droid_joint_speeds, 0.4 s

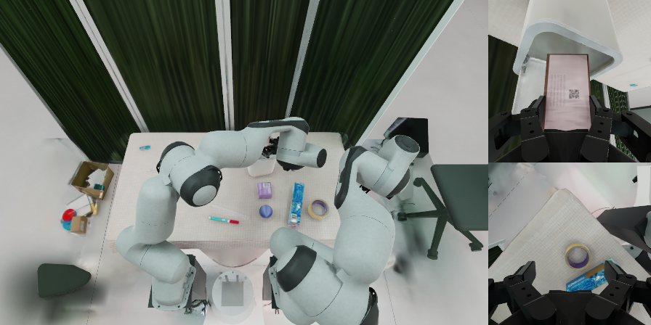R joints -27 -40 -16 -152 -11 112 54, 241 -492 310, 0 1 -100, -71 70 1, 85. L joints -27 29 -32 -101 68 97 7, 507 -145 235, 59 54 -60, -67 74 0, 51. Camera -187 -31 1250, 51 -1 -86, 0 -100 2

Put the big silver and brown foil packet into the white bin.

[0.00, 0.00, 0.00, 0.00, 0.00, 0.00, 0.00, 0.00, -0.02, 0.08, 0.02, -0.01, 0.05, 0.04, -0.08, 0.40]
